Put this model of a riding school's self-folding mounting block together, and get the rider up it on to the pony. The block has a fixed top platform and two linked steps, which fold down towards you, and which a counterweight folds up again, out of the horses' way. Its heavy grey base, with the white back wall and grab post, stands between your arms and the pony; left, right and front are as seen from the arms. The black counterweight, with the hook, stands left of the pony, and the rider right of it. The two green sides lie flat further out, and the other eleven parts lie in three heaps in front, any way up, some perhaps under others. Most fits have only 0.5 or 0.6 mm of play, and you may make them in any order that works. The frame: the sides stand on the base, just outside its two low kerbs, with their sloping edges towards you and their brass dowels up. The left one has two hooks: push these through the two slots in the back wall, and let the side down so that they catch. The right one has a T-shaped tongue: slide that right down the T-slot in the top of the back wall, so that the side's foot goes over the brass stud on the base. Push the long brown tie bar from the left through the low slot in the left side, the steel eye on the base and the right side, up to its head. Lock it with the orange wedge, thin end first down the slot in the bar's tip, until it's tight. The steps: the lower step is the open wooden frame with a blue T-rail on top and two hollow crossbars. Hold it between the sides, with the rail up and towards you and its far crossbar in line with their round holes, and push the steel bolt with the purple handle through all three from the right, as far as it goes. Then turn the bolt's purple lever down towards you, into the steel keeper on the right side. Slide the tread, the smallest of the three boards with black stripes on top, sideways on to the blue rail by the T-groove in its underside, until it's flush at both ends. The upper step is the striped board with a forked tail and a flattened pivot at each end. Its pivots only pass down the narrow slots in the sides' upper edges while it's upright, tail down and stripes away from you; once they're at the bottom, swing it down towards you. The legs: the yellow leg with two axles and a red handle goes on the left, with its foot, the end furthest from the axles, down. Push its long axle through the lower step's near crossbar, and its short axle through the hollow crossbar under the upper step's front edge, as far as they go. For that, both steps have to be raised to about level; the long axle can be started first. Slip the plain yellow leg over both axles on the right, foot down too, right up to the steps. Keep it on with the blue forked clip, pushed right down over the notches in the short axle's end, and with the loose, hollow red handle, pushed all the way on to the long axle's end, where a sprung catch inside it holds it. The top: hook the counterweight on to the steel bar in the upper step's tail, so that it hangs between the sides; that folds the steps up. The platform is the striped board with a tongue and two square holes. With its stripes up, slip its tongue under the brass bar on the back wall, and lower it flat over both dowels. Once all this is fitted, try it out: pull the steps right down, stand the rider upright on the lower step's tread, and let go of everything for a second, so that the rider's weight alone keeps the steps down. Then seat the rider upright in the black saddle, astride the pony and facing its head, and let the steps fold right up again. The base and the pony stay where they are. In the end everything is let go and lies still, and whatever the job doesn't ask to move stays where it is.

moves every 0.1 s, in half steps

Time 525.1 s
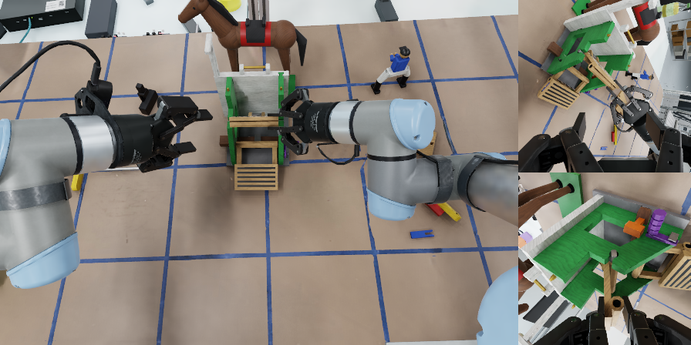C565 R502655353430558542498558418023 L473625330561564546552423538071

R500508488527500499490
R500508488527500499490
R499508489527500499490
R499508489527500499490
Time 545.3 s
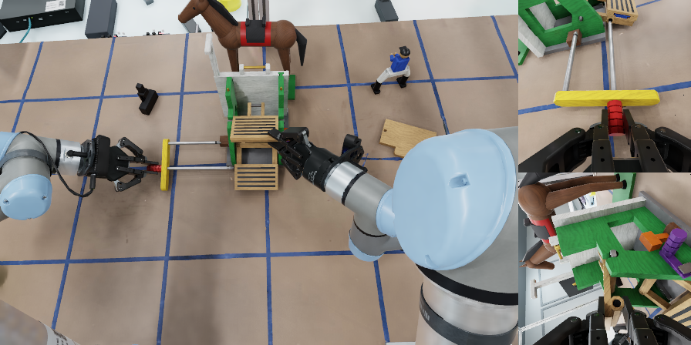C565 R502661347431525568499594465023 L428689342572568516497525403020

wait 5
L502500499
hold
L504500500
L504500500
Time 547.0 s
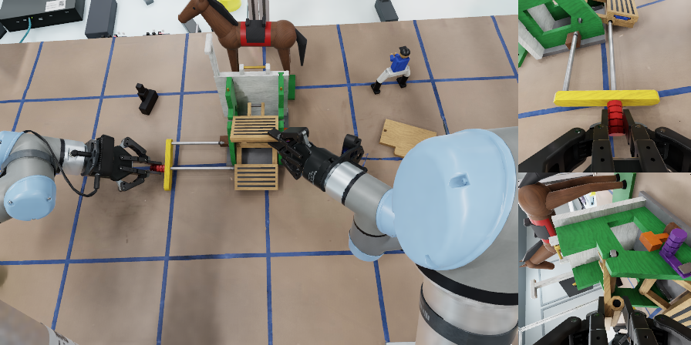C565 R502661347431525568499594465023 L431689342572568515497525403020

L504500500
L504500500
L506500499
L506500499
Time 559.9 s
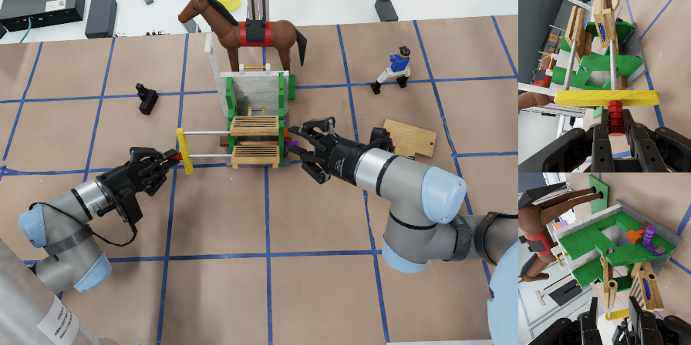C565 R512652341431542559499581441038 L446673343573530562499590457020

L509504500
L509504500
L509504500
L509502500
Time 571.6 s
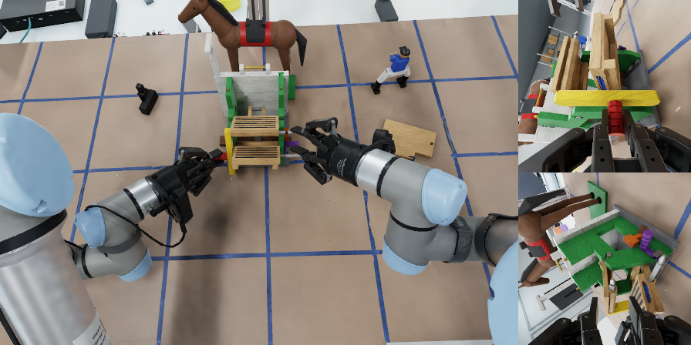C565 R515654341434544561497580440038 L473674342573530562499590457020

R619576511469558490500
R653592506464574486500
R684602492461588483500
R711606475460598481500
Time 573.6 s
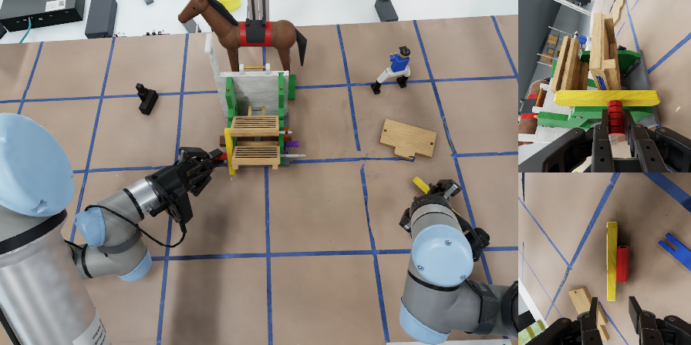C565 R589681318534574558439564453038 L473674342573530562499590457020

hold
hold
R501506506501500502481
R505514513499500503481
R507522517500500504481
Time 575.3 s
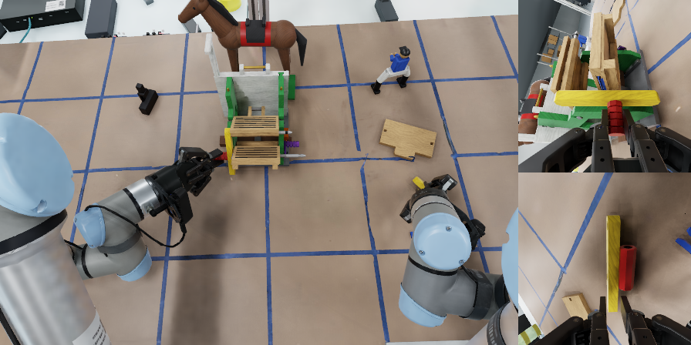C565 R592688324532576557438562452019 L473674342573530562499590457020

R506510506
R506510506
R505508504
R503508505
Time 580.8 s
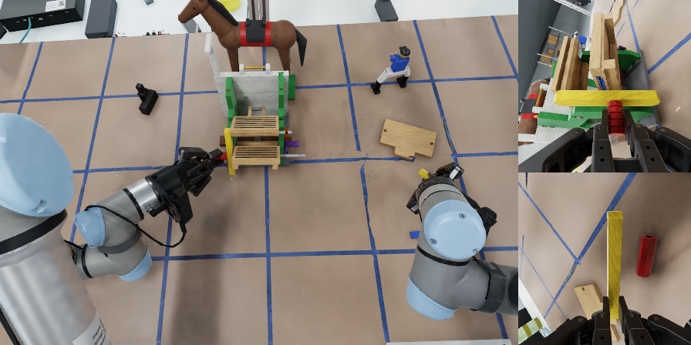C565 R592680327531576558442563449012 L473674342573530562499590457020

R455498521491456473490
R443498525489446465490
R433498528488438459490
R424498532486432455490
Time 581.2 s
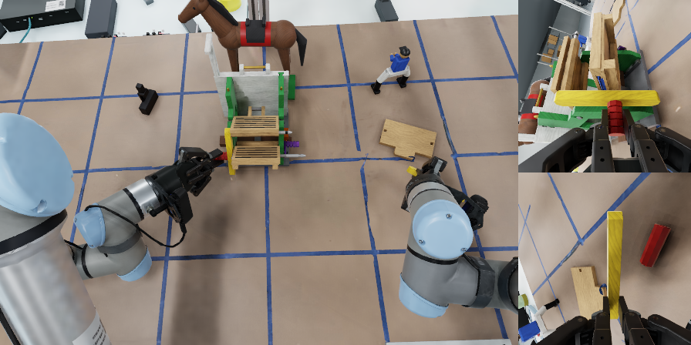C565 R586680330528574561463567436012 L473674342573530562499590457020

R415498532485426449490
R408498532486420446490
R400498531487416441490
R394498528488412438490
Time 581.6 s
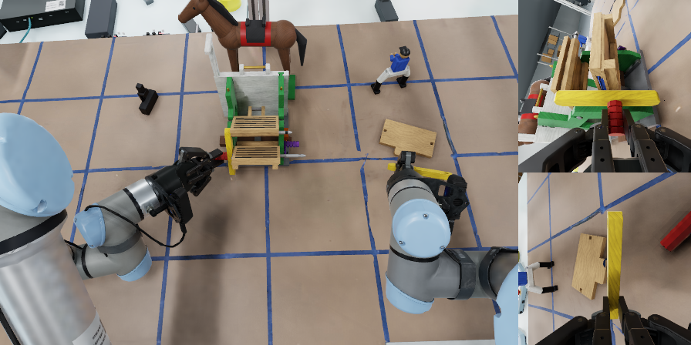C565 R575679334524572565500567426012 L473674342573530562499590457020

R388498526489410435490
R384498522489408432490
R380498520491408431490
R378500516493410431490
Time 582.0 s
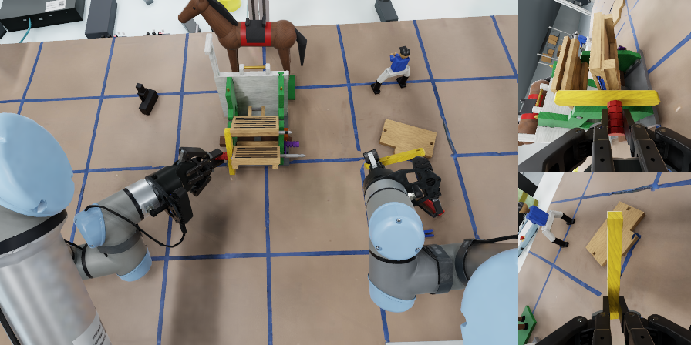C565 R562679336518569570545557432012 L473674342573530562499590457020

R378500512495412430490
R380502508496414431490
R383502504497418433490
R387502499499422436490
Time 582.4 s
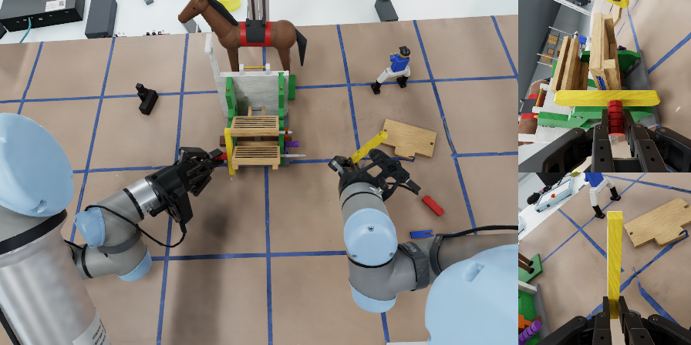C565 R547679338511567573580538454012 L473674342573530562499590457020

R392502497501428440490
R400502494503434443490
R409502494503440448490
R420502492504448454490
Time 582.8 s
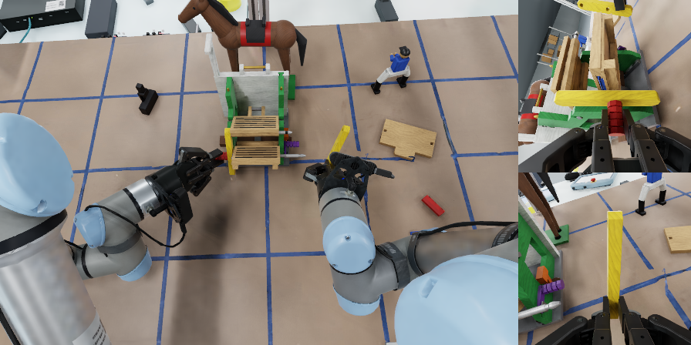C565 R535679337505565576596516479012 L473674342573530562499590457020

R432502493503456461490
R446502494503466469490
R462500494502474478490
R475500496501484486490
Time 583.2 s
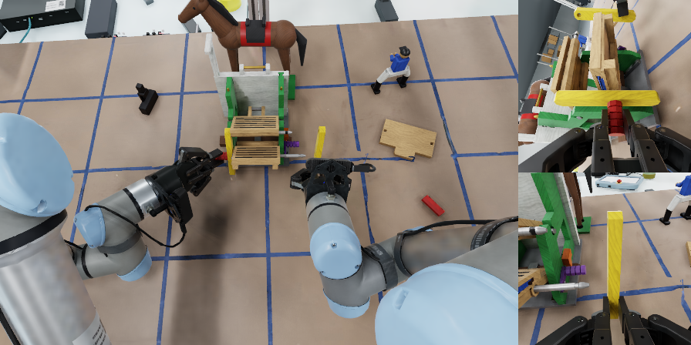C565 R528679336502563577600503495012 L473674342573530562499590457020

R486500496501490493490
R492500498500496496490
R496502500
R497502499
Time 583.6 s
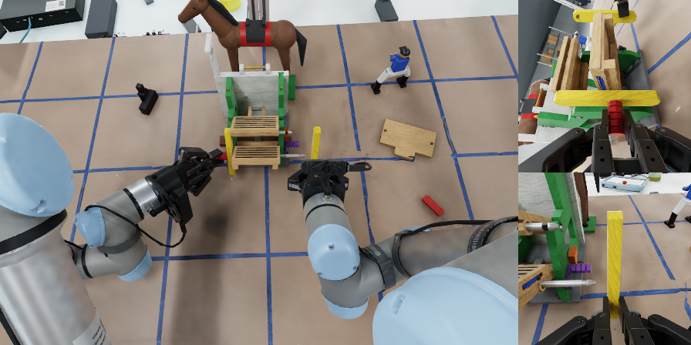C565 R527679336501563578600501498012 L473674342573530562499590457020

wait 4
R497502499
R497502499498498501490
R495500498
R493500499
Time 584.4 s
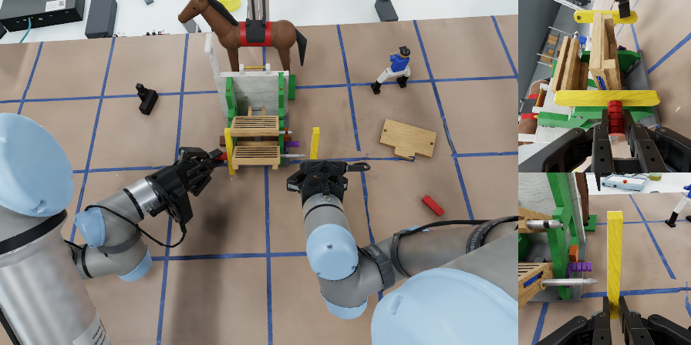C565 R526680336501564577600500498012 L473674342573530562499590457020

R493500499497496502490
R493498499
R491498500
R491498500497496502490
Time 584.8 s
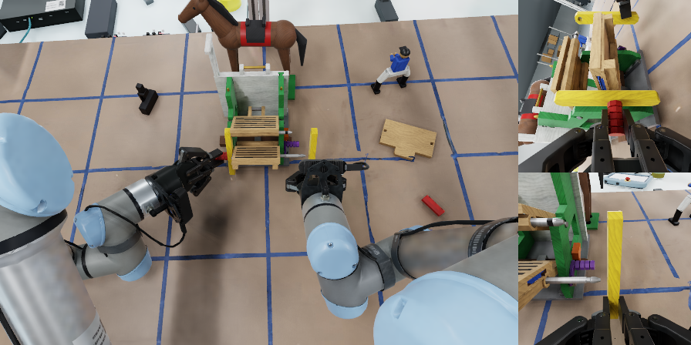C565 R525680336500565576600501499012 L473674342573530562499590457020

R494498501
R494496501
R494496501
R496496500
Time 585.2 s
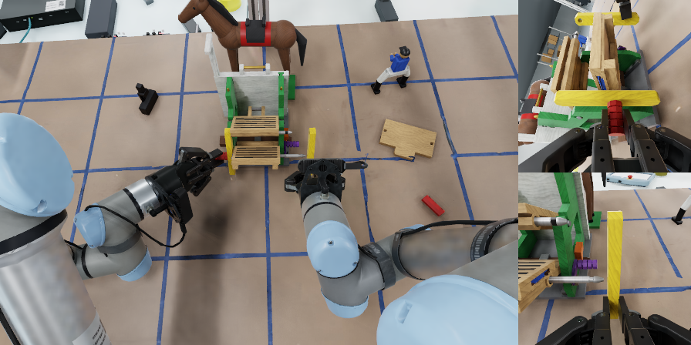C565 R525680336499565576600501500012 L473674342573530562499590457020

R497496502
R498496501
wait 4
R498498501
R496498500
R496500500
R494500501
R494500501
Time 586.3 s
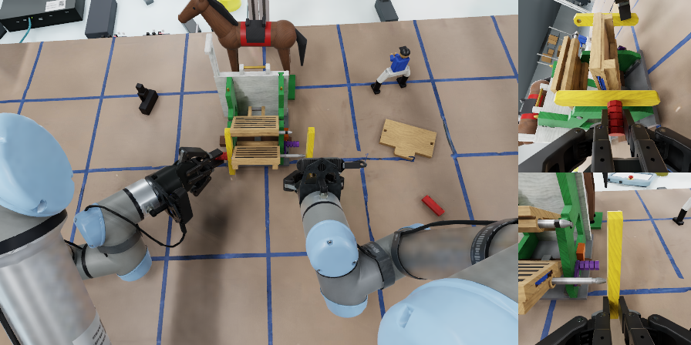C565 R524680336499565576600502501012 L473674342573530562499590457020

R494500501
R493500499
R495500498
R495502498
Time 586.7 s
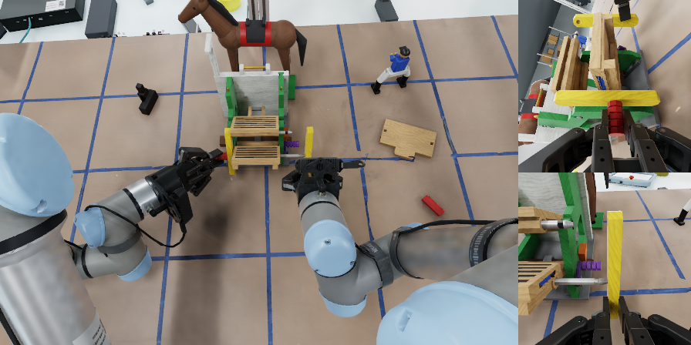C565 R523679336498565576600502501012 L473674342573530562499590457020

R495502498
R494502501
R494502501
R494502501
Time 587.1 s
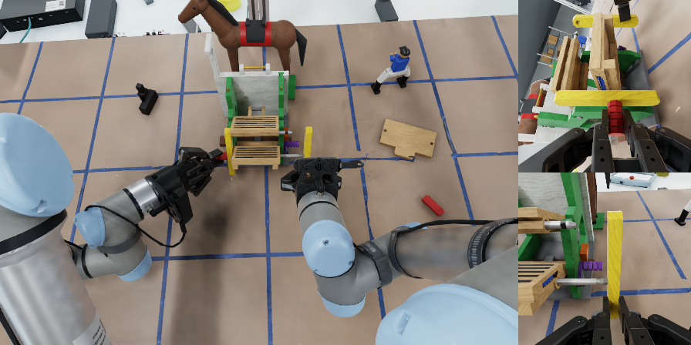C565 R522679336499565576600502501012 L473674342573530562499590457020

R495502498
R495502498
R495502498
R493502499
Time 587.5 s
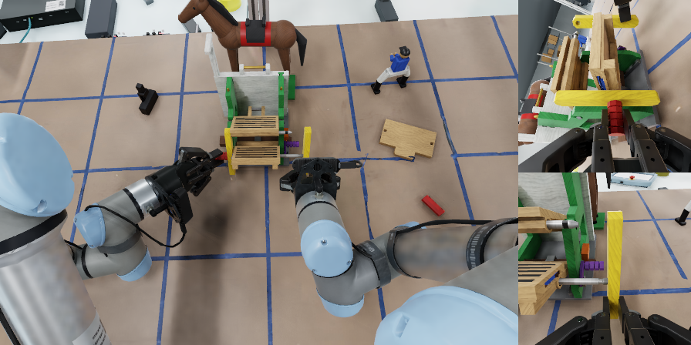C565 R522679336499565576600502500012 L473674342573530562499590457020

R493502499
R493502499
R493502499
R496502500
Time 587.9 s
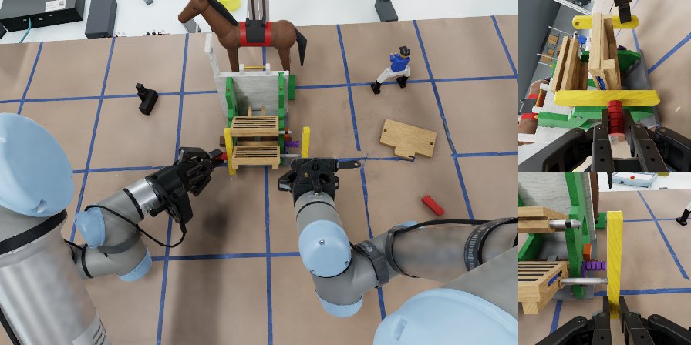C565 R521679336499565576600502501012 L473674342573530562499590457020

hold
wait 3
R496502500
R490502499
R486502499
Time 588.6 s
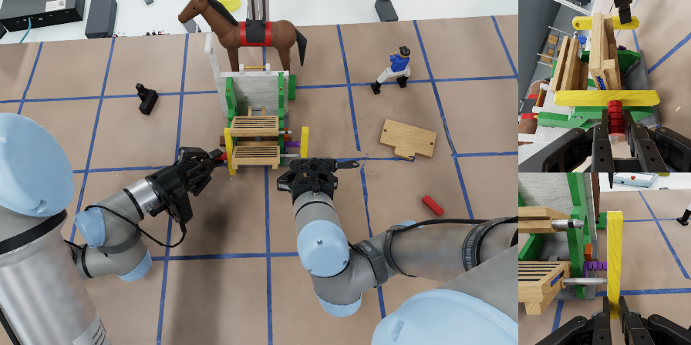C565 R520679336499565576600502501012 L473674342573530562499590457020

R482502501
R481500499
R479500500
R486500499
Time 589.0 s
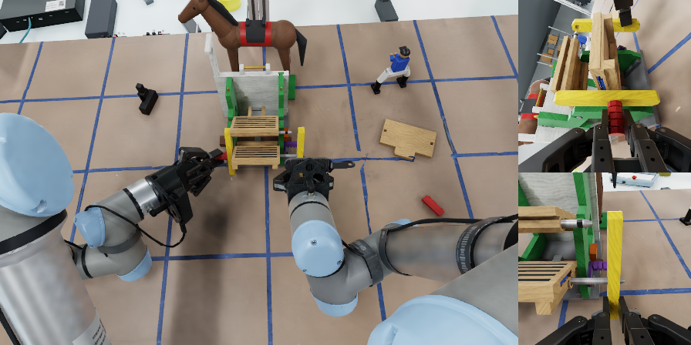C565 R518679336499565576600502500012 L473674342573530562499590457020

R486500499
R487500501
R488500500
R488500500
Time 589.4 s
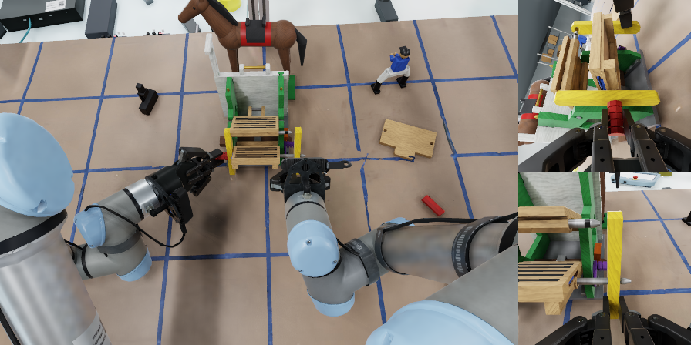C565 R517679336499565576600502501012 L473674342573530562499590457020

R488502500
R491502500
R491500500
R494500501
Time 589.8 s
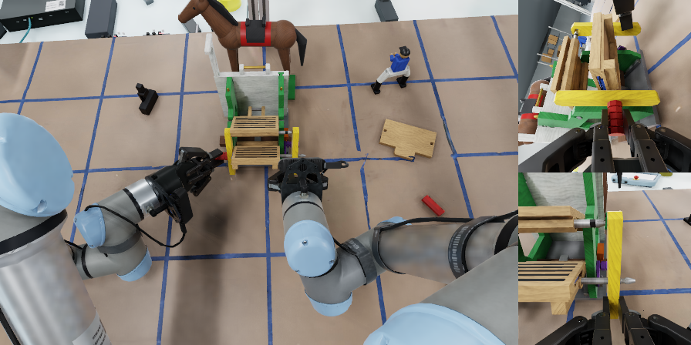C565 R515679336499565576600502501012 L473674342573530562499590457020

R496500500
R496500500
R496500500
R495500498
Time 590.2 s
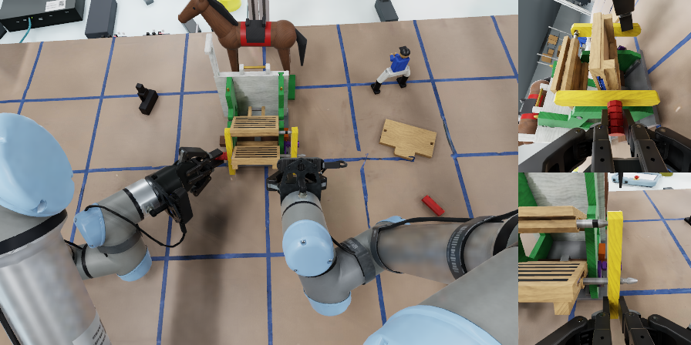C565 R515679336499565576600501500012 L473674342573530562499590457020

R493500499
R493500499
R493500499
R494500501
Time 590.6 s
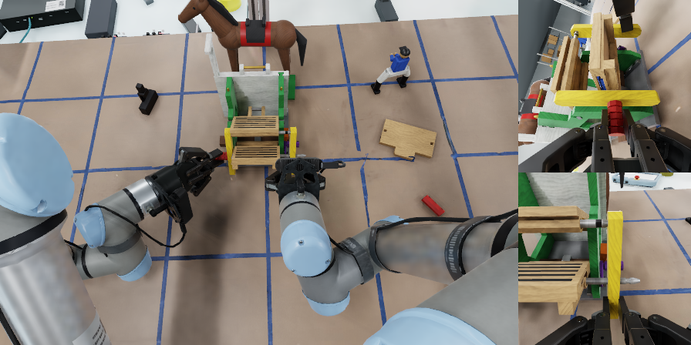C565 R514679336499565576600501500012 L473674342573530562499590457020

R496500500
R496500500
R496500500
R496500500
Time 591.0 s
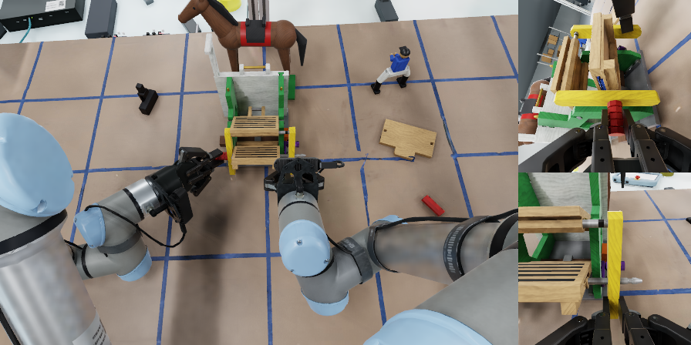C565 R513679336499565576600501500012 L473674342573530562499590457020

R493500499
R493500499
R493500499
R493500499
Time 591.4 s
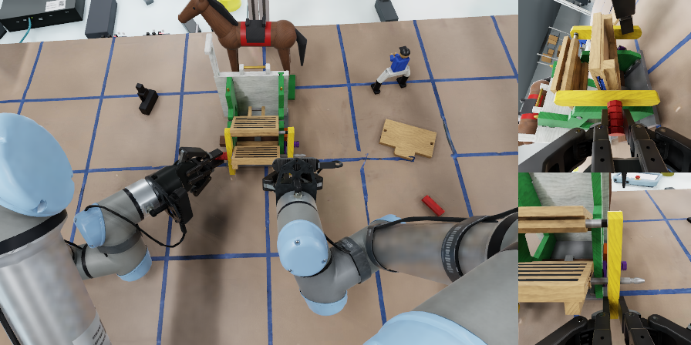C565 R513679336499565576600501500012 L473674342573530562499590457020

R496500500
R496500500
R496500500
hold
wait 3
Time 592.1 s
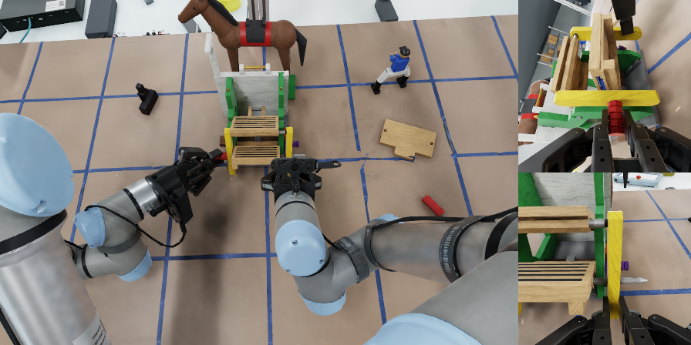C565 R512679336499565576600501500012 L473674342573530562499590457020

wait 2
R497500499
hold
R493500499
R491500500
R491500500
R490500499
R490500499
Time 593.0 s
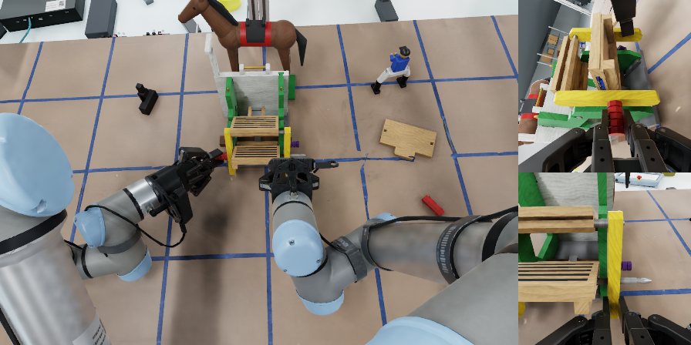C565 R511679336499565576600501500012 L473674342573530562499590457020

R490500499
R491500500
R491500500
R493500499
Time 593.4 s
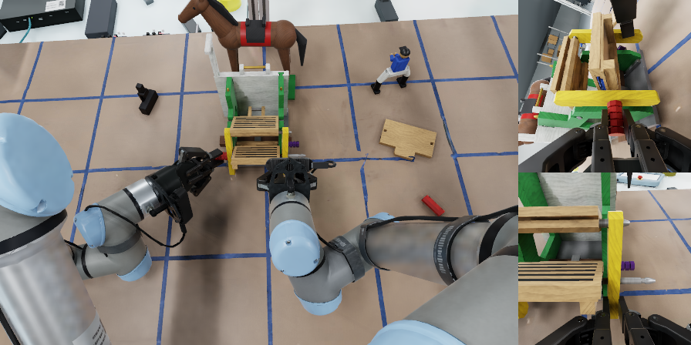C565 R509679336499565576600502501012 L473674342573530562499590457020

R493500499
R494500501
R494500501
R494500501
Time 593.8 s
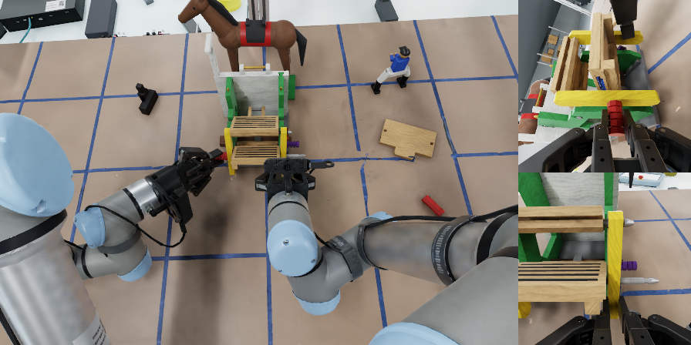C565 R509679336499565576600502501012 L473674342573530562499590457020

R496500500
R496500500
R496500500
R496500500
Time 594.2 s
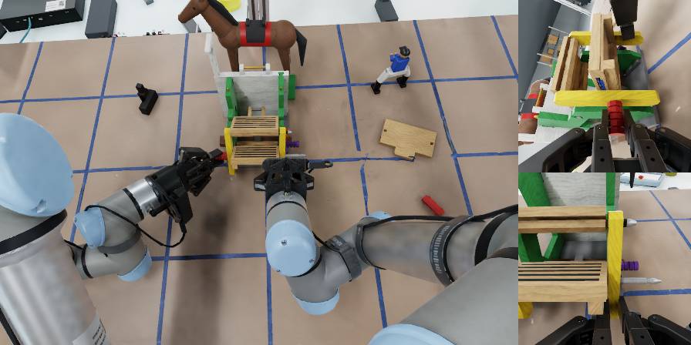C565 R508679336499565576600501501012 L473674342573530562499590457020

R496500500
R496500500
hold
hold
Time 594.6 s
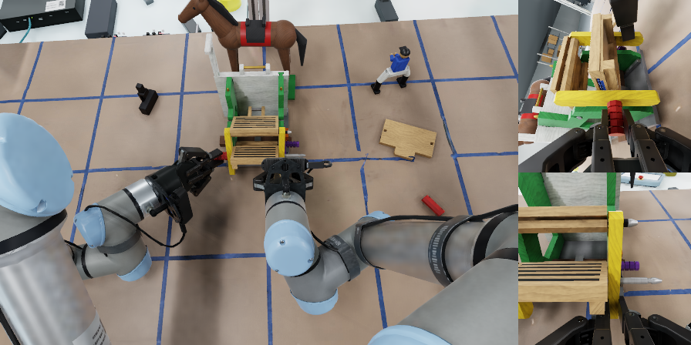C565 R508679336499565576600501500012 L472674342573530562499590457020

hold
hold
hold
R500500500
R500502500
hold
hold
hold
R499502498
R501500497
hold
R501498497
hold
R499498498
R500498500
hold
R499498503
hold
hold
R498500501
hold
hold
R499500498
hold
hold
hold
R499498498
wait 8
R499498498500498500530
R499498498500498500530
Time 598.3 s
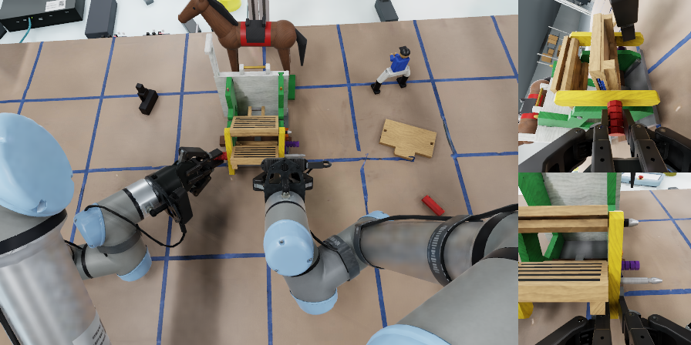C565 R508679336499565576600501500012 L472674342573530562499590457020

R499498498500498500530
R499498498500498500530
R503498501500500500518
hold
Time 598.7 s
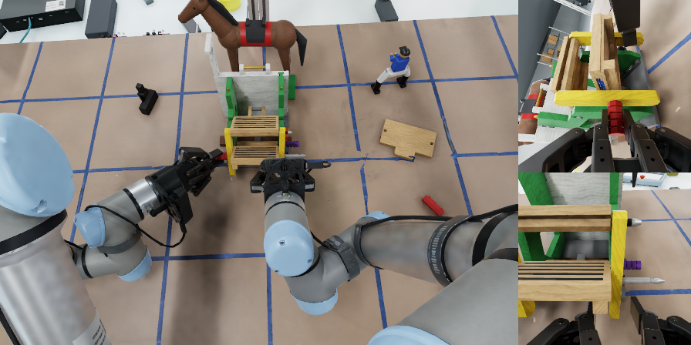C565 R507679336498565576600501501042 L473674342573530562499590457020

hold
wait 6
R500492491
R499484482
R499478473
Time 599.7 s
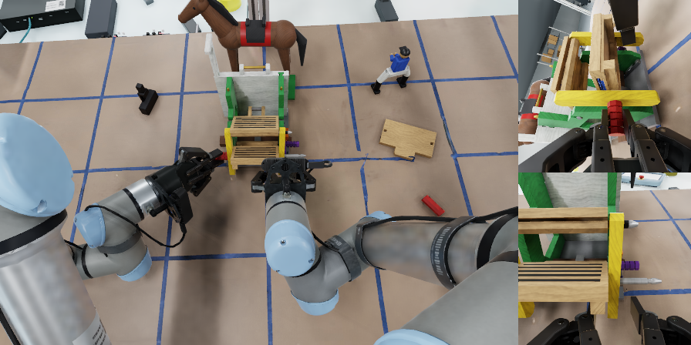C565 R508679336499566575600501501042 L473674342573530562499590457020

R499472466
R499476470
R498474469
R498474469
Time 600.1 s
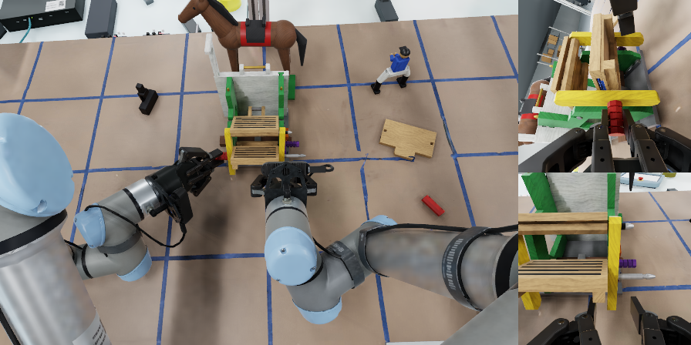C565 R508676332499566575600501501042 L473674342573530562499590457020

R499472466
R500470463
R500468463
R499468462
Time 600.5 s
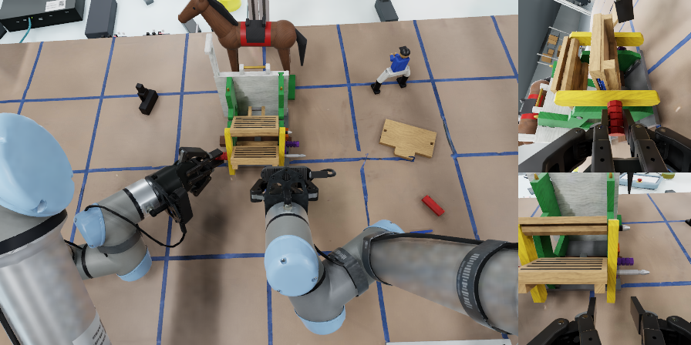C565 R508672328499566576600501501042 L473674342573530562499590457020

R500472468
R500472468
R500472468
R499472466
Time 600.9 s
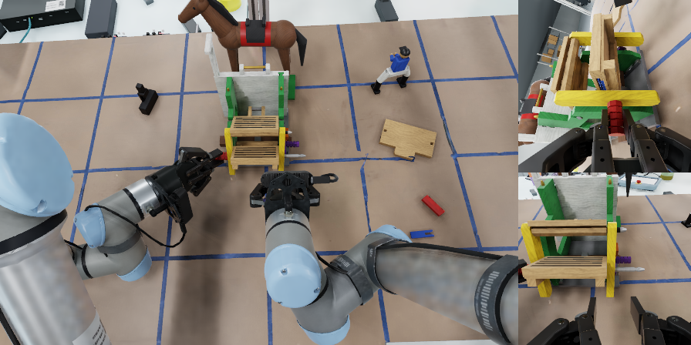C565 R508669324499566576600501501042 L473674342573530562499590457020

R499478473
R498484480
R499492489
R499496494
